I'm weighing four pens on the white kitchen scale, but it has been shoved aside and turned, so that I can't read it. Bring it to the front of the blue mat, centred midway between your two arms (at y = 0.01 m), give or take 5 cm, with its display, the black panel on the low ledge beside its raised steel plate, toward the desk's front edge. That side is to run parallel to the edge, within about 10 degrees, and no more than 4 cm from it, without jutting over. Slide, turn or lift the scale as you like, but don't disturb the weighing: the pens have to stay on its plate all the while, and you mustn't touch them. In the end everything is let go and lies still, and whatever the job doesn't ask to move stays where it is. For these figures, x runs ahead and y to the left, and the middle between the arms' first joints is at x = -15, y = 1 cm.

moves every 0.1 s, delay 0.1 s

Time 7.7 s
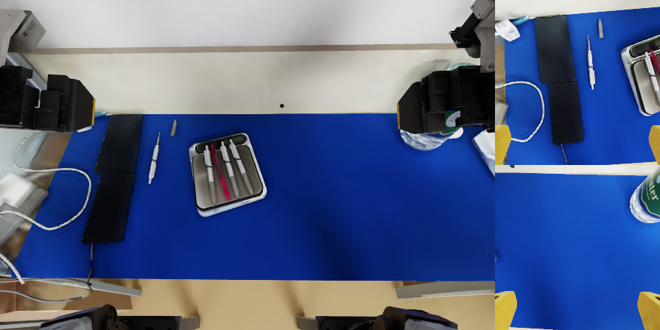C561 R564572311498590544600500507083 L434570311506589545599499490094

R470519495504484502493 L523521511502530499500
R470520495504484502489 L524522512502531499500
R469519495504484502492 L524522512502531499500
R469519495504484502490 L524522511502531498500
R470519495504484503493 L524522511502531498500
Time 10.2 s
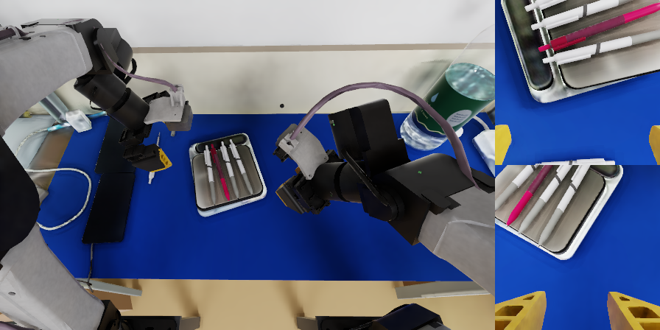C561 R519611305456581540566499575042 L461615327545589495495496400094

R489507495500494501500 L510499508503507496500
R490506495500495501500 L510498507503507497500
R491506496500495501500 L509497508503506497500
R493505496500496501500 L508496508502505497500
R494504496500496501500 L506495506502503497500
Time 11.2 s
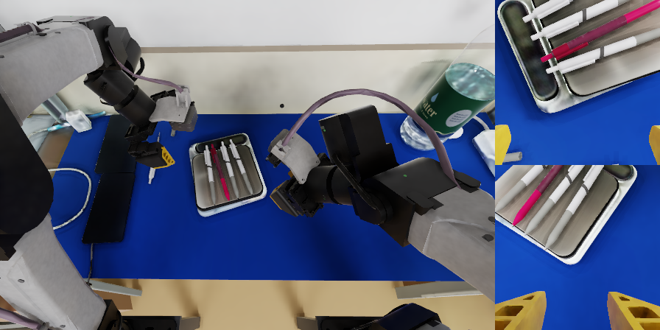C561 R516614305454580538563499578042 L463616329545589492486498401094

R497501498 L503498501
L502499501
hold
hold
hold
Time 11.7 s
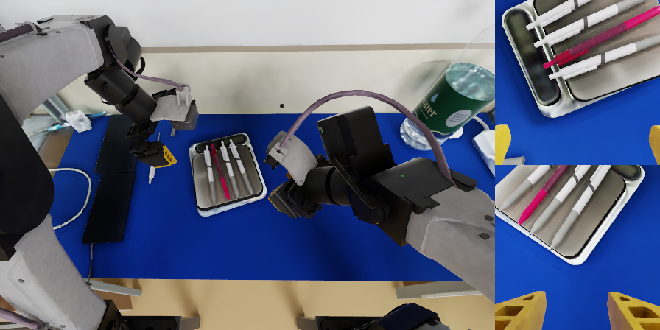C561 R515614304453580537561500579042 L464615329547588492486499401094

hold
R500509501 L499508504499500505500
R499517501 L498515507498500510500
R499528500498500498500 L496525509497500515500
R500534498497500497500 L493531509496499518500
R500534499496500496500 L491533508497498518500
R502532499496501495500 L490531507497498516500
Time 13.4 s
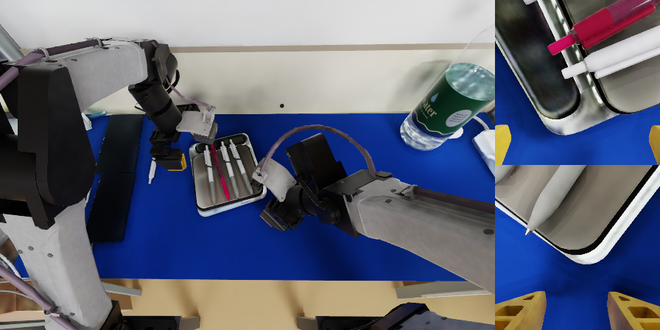C561 R513637303460588526558502581042 L465632335526596489483494402094

R497499512501503497500 L498514490496498503500
R498498512501503497500 L497512490496498503500
R500496511501503498500 L496511491496497503500
R501496509501503498500 L495510491496497503500
R501496508502503499500 L495510491496497503500
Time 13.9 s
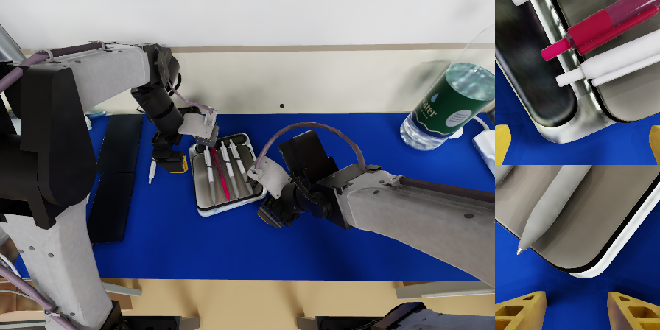C561 R512637304462589525558502582042 L466634334526596489483493402094

R501496508502503499500 L495510491497498503500
R501496508502503499500 L495510491497498503500
R500496508502503499500 L496507493497498503500
R500497506 L497503497499499502500
R500498503 L498502499
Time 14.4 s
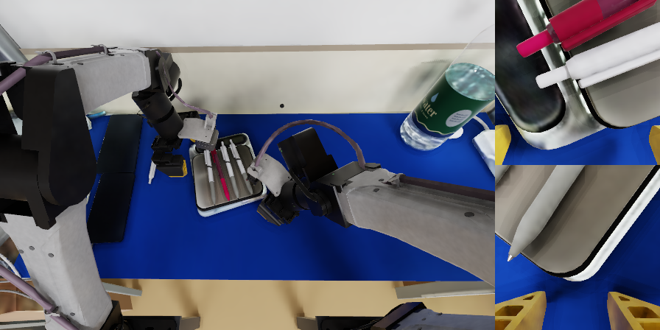C561 R512637306464589527560500580042 L465636332524596487485491402094

hold
hold
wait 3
R497500501 L502499499
R495500503 L503499498
R493500505 L505499497
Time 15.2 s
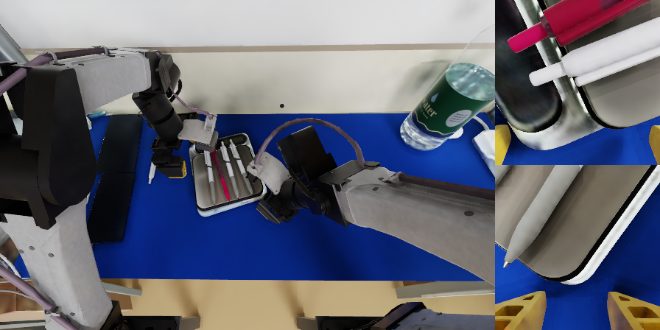C561 R511636307464589528560499580042 L465636332523596487485490402094

R493500505 L506499497
R494500505 L507499495
R495500505 L507499493499500500500
R497499504 L507500491
R498499504 L508500489497501499500
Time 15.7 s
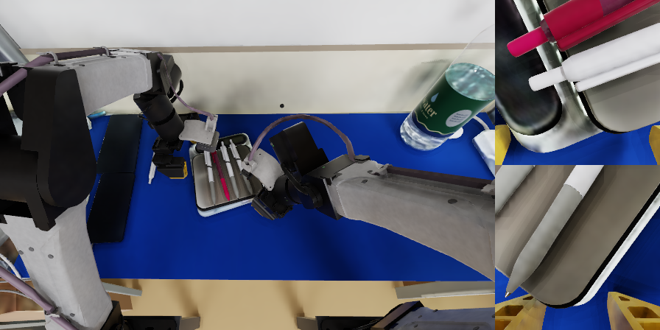C561 R509636308464589527560500580042 L465637332523597487486490401094

R499498504 L508500487497501498500
R499498505502499500500 L508501486497500498500
R500498505 L508501484496499498500
R501497505502497501500 L508501482495498498500
R503497505502496501500 L508501480496496497500
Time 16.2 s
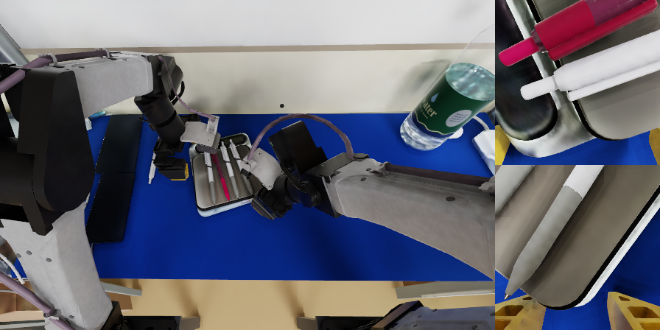C561 R509636308464590527560500580042 L466637331523597488487491401094

R504498505502494501500 L507501479496494497500
R506498505501492501500 L507500475495491498500
R508498504501490500500 L507500471494489498500
R510498505501488500500 L507499465493487498500
R510498505502486501500 L509499463493485498500
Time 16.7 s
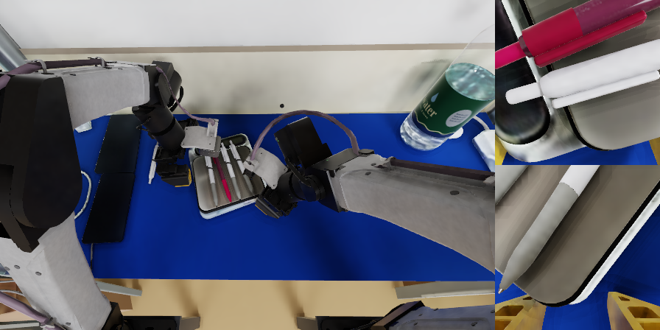C561 R511636309463590524554500584042 L466637328525597493497494400094

R511498506502484501500 L511499460493483498500
R511498507502483501500 L514498459493482497500
R511498508502482502500 L516497458493481497500
R509497509503481502500 L518497459493481496500
R508496510503480503500 L521496460494481496500
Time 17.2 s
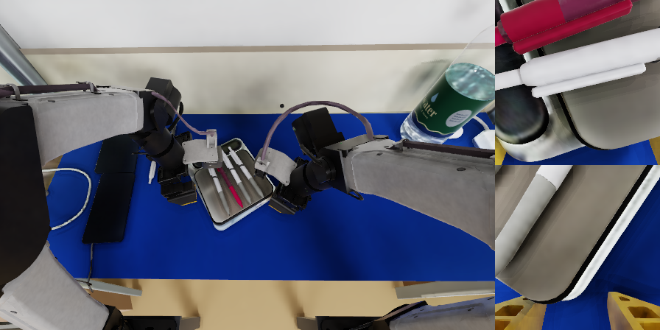C561 R517637310462591515540501592042 L468637317525597499519494402094

R508496511503480503500 L523496462494481495500
R506495511504480504500 L525495464494480495500
R505495512504480504500 L527495465495480494500
R505496512504481504500 L528494466495480493500
R504496513504481505500 L529494467495480493500
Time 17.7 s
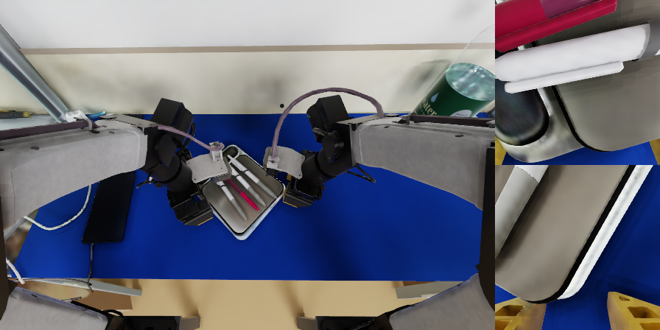C561 R523637313462592506520502598042 L473637307522597505544495410094

R503495513503481506500 L531494470495480493500
R502495513503481506500 L532494472496480493500
R501496513503481506500 L534494475496480492500
R501496513503481506500 L534493475496480492500
R500497512503481506500 L535493478496480492500
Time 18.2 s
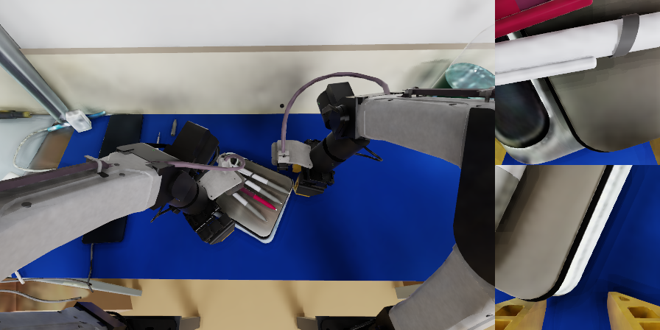C561 R527637318462592498501503600042 L481637298519598511565496424094

R500498512502481506500 L536493479497480491500
R499498512502481506500 L537492481497480491500
R499498512502482506500 L538492482497479491500
R498498511502483506500 L537492485497480491500
R498500510502484506500 L536492488498481491500
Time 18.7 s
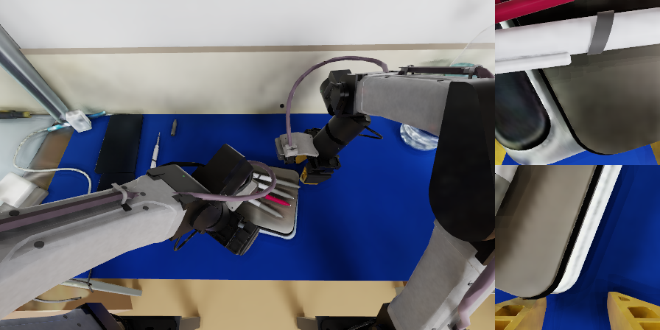C561 R530636324463592491480502598042 L490637292516597517582497443094

R497501508501486505500 L533492492498483492500
R498501507501488505500 L531492495498485492500
R499501506501490505500 L530492497498488492500
R499501504500492504500 L529492497498491492500
R499502502500494504500 L527492497497495492500
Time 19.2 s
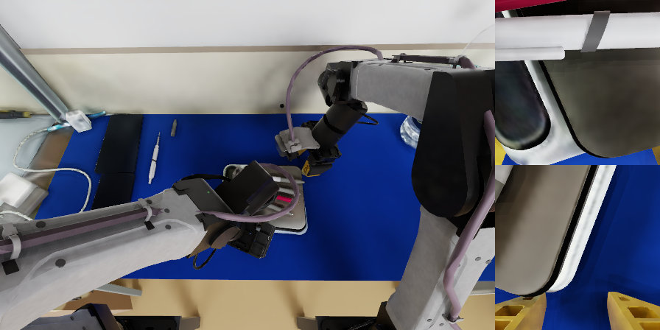C561 R530636328464592486465500594042 L496637290512597522592498461094

R499502501500495504500 L526491497497497491500
R501503499499497503500 L520492497497499492500
R502503498499498502500 L515492498497500494500
R504503499 L511493497497500495500
R506503499 L509493497497500495500
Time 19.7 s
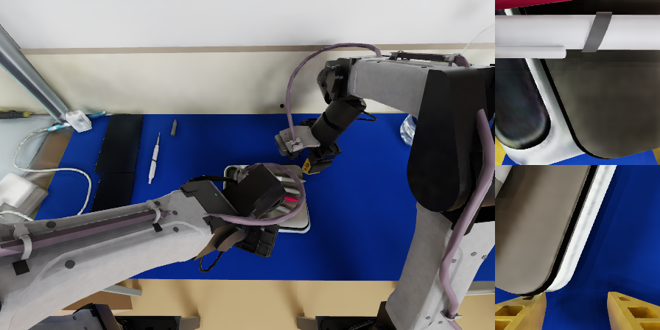C561 R530636329464592485460499592042 L497637290511597523594497465094

R509503500 L506493497497500496500
R509503500 L505493496497500496500
R509503501 L503493495498500496500
R509503502 L501493495498500495500
R508503501 L500493494498500495500
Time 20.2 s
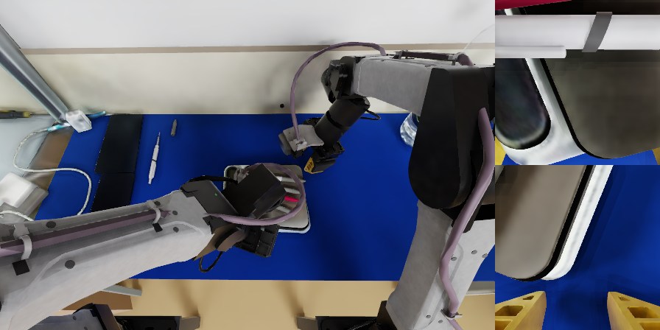C561 R532636329464592485460499592042 L497637290511597523594497465094

R506504500 L500494494498500496500
R504503498 L501494496498500497500
R503503498 L500494497
R503503498 L501494498
R503503498 L501494498
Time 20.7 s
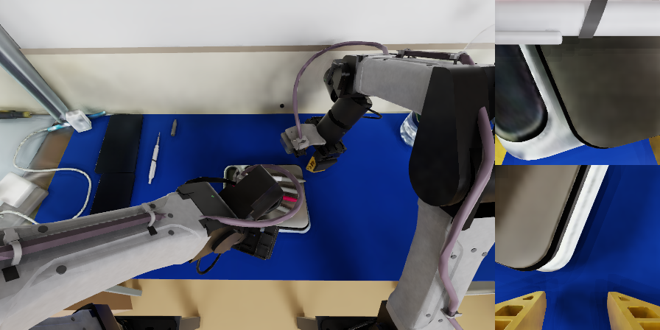C561 R533636330463592485460499592042 L497637288513597521593495465094

R503503498 L501494499
R501502498 L500495501
L500496502
R499500498 L500498503
R499501498 L500498503
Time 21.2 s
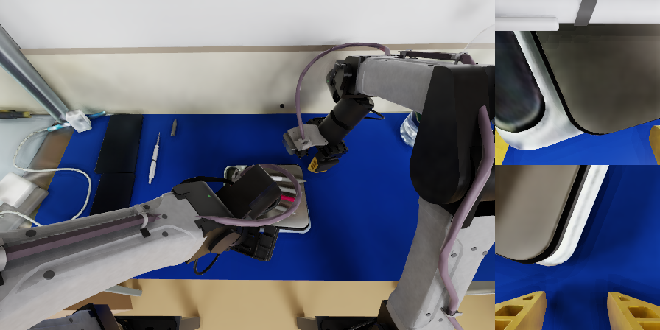C561 R534637330463592485460499591042 L497636287515597519593492465094

L500499503
L500499503
L500499502
L500499502
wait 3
R501497499 L498496500
R502494499 L496493499
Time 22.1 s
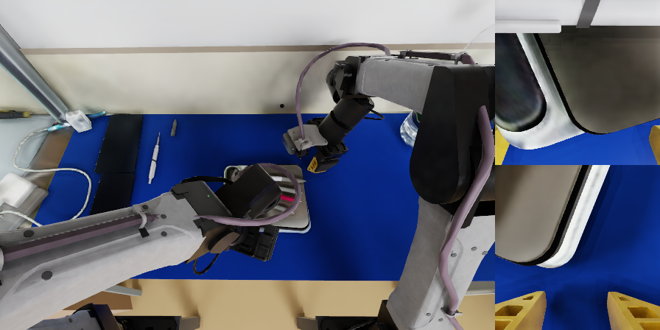C561 R534637330462591484460499592042 L497636287515597519593492465094

R503482500 L493482498
R504470503 L492473497
R502456506504503500500 L497463502502503499500
R501445507507505500500 L504455509504506497500
R499443499508512501500 L505458515504513496500
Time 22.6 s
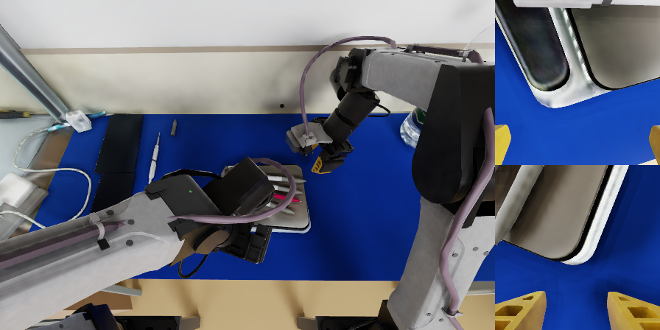C561 R535632326463590477461507592042 L493627285513597518594493466094

R498443496510518502500 L503465517504519496500
R497456487508524503500 L501477517504525497500
R497470480505527504500 L501484515504529497500
R497481476503528504500 L501489515503531497500
R497484475502529505500 L502491515503532497500
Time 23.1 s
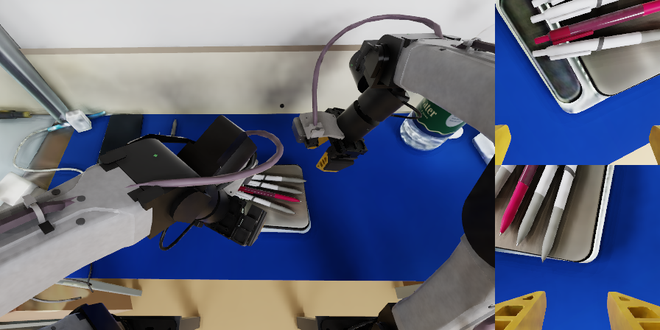C561 R535618321457590494482498598042 L491617293520596519586492449094

R497485475502529505500 L503494515503533497500
R497487475502530505500 L503498514503534497500
R497488476501530505500 L502501514502534497500
R497489476501530506500 L502501514502533497500
R496490476501530506500 L503500515503533497500
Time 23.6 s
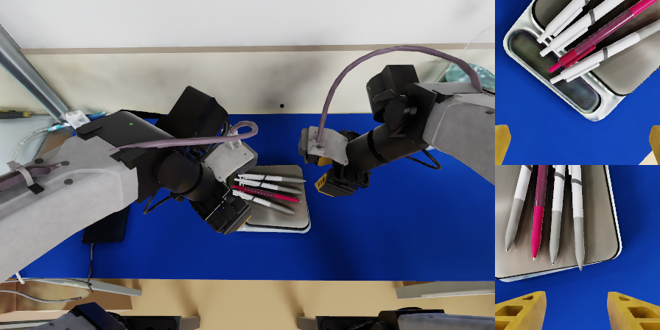C561 R535616310454588512517495598042 L488615299529595515565492424094

R497491475501529506500 L503500514503533496500
R497492476501529506500 L503500515503533496500
R498494477501529505500 L503500516503533495500
R499495477501530504500 L503500516503533495500
R500495477501531504500 L502500516504533494500
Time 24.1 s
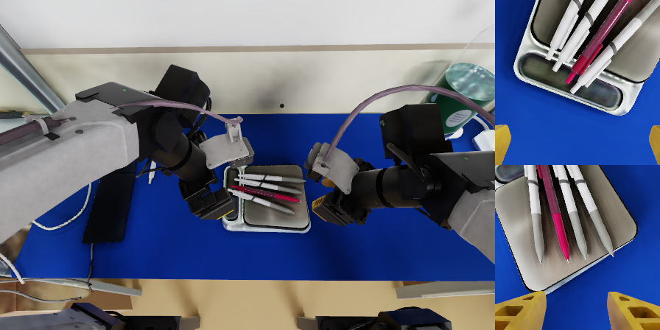C561 R533615299455584530549496587042 L485616306535594506536493407094

R502495478501531504500 L502500516504533494500
R503496481501531504500 L503500516504532494500
R504497489501525502500 L505500512503525495500
R506499491501523502500 L505501511503522495500
R507499491501522501500 L505502509502520495500
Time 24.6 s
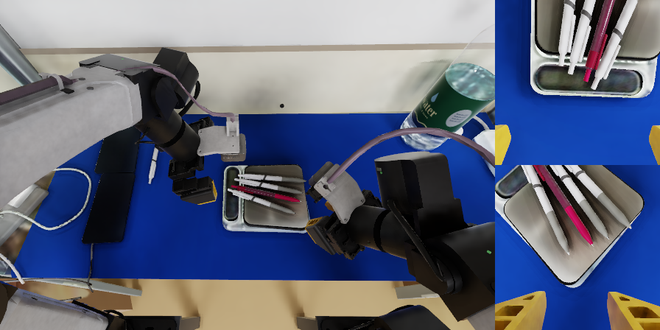C561 R532614290462582543573498569042 L483615312538593498504496400094

R506499490502520501500 L504503510501518495500
R506497494502517501500 L504503508501515495500
R507498496502516501500 L505503507501513495500
R506498496503515501500 L505502506500512496500
R506499495503514500500 L505503507499512496500
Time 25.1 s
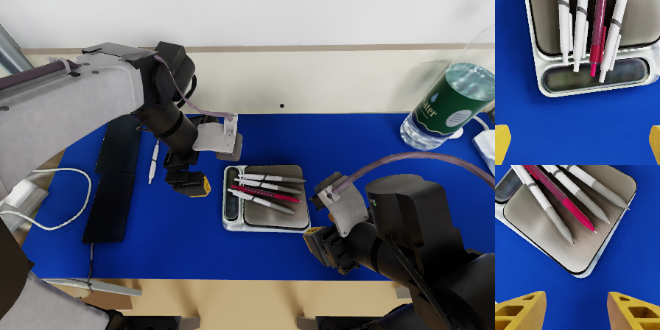C561 R532614285467581549583500556042 L482615314539592494488499401094

R506498497503513500500 L504504507499511496500
R507498499503512500500 L504505506500510496500
R507498499504511500500 L505504504499509496500
R506497500504509500500 L506504503499507496500
R505496502504507500500 L506504503499505496500
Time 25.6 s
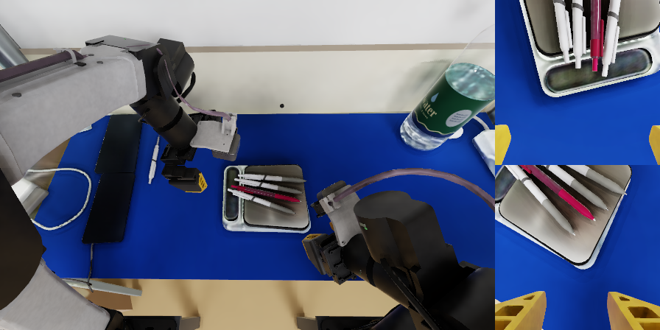C561 R532615282471581551588501548042 L482615316539592491478500402094

R505496503504506500500 L506504502498503497500
R504496503504504500500 L506503502498502497500
R504496503504503500500 L506503502498502497500
R504496502503503499500 L505503501498502497500
R503497502503502499500 L503501500
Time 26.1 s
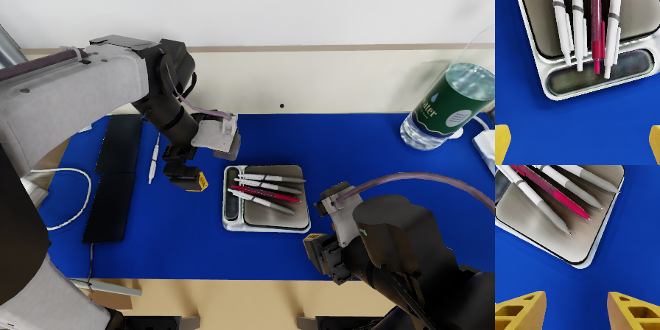C561 R533615282473580553590501544042 L482616317540591490476500403094

R502498502
R501498501
hold
hold
hold
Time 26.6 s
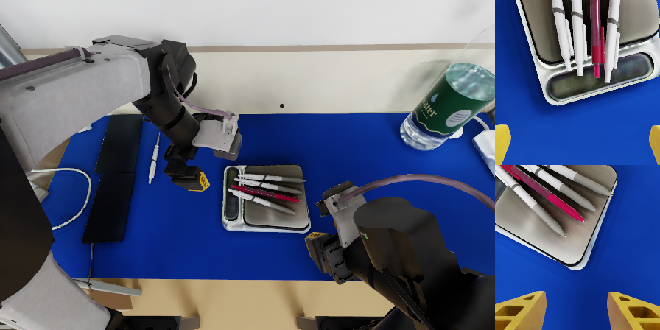C561 R533614283475579556590499543042 L483616317542590489474500403094

hold
R501508500499499500500 L500509501501501504500
R502517500498499500500 L501517503502502508500
R502526500496498499500 L501527503503504511500
R502529499494497498500 L501534503503506513500
R500531499491497497500 L501536500502508514500
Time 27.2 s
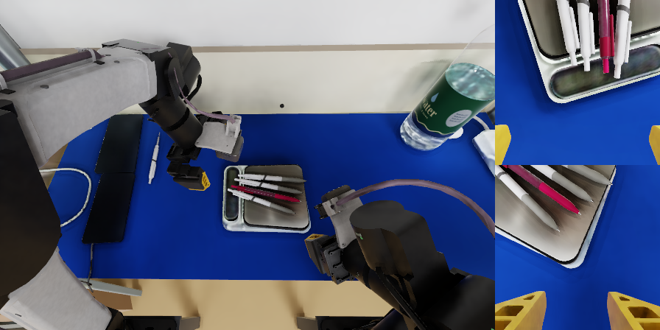C561 R535620283476580555591498542042 L483620319537592490472501404094

R498531499489496496500 L499537497502509514500
R498523498491497497500 L498528496501507512500
R497519499491497497500 L499524494501508509500
R496515502492498497500 L500521494501508507500
R496515502491498497500 L501521494501509506500
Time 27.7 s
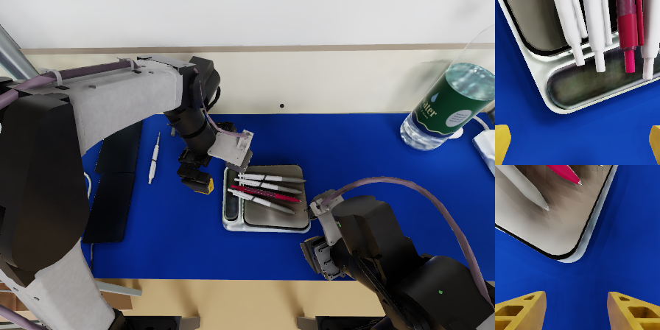C561 R535630283481587545590498543042 L484629321526596490464500407094

R496508502494498499500 L500517492500507506500
R494503505495498500500 L500515491499506505500
R492501507495499500500 L501514491499506504500
R491500509495499500500 L502515492500506503500
R490496511497499501500 L502514492500506503500
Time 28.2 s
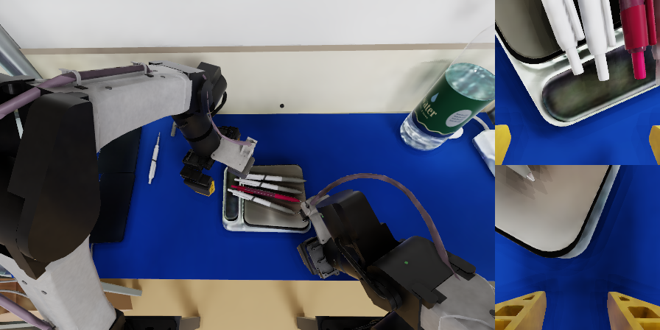C561 R535637282487594533590497544042 L485633321524597489458500409094

R490496511497499501500 L501514491499505503500
R489497511496499500500 L501515489499504504500
R490496510497499501500 L500513490499503504500
R492496507 L500511490499503504500
R494496505 L499510491499502503500
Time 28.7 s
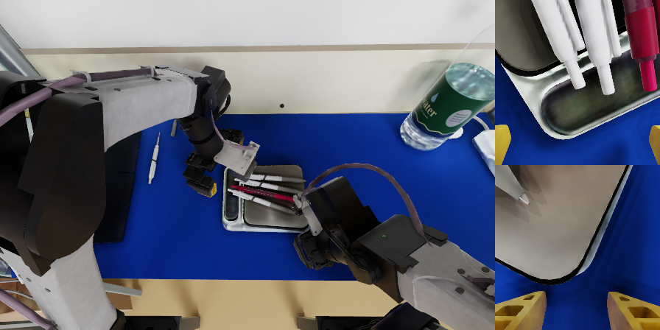C561 R534638284490596527590497544042 L486634320523597489455501411094

R494496505 L498510491499502503500
R494496505 L498510491498502503500
R494496505 L498509491498502503500
R494496505 L499507493499501503500
R495496505 L499504496
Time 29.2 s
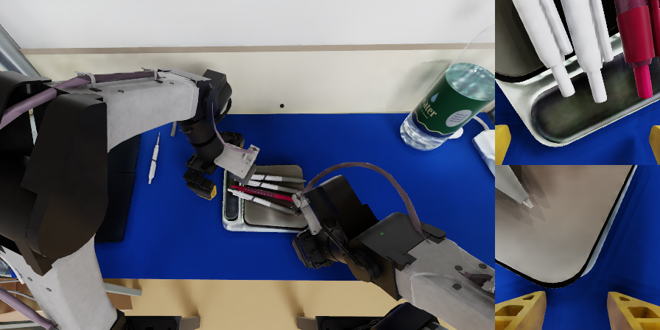C561 R533638284489596526590498544042 L486636319522597488454499411094

R497497504 L499502498
R499498502
hold
hold
hold
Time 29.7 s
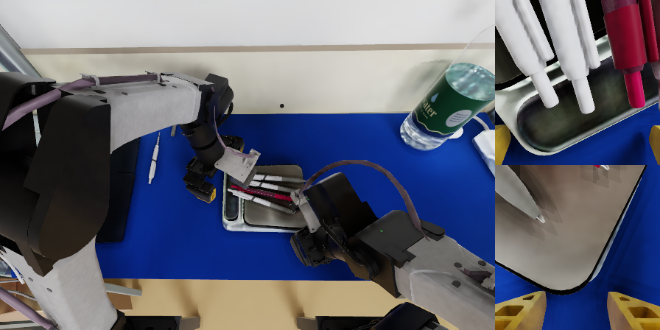C561 R532637285487596526589499545042 L486637318520597487453498412094

hold
R498500502 L502498500497500501500
R496500504 L503496499495500502500
R495500506 L505496500496500502500
R494500506 L507496502
R493500506 L507497500
R493500507 L506498499
R495499506501501500500 L504498498499499500500
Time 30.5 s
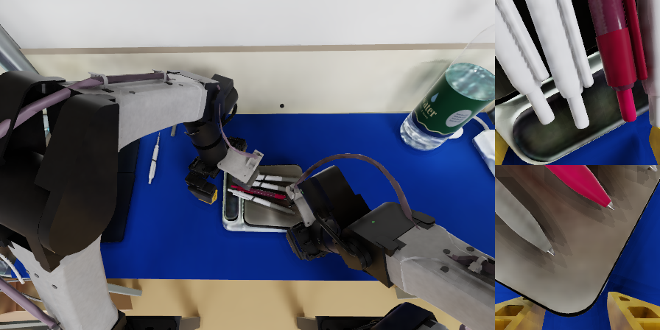C561 R530636288487596527589499546042 L487637317518597484453494412094

R497498505 L503499496498499500500
R497496506502501501500 L501500494497498500500
R496495508 L499500492497498500500
R496495509503499501500 L497500490497497500500
R497495510503498501500 L495501487496496500500
